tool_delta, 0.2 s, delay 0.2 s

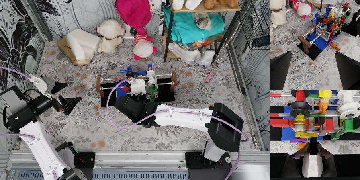R -15 815 415, -5 47 88, 100 -4 8, 14. L -273 669 370, 69 16 71, 72 -1 -70, 89. Camera 963, -3 87 49, 100 3 0

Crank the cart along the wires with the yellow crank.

R520500493501506506493 L500500500500500500501
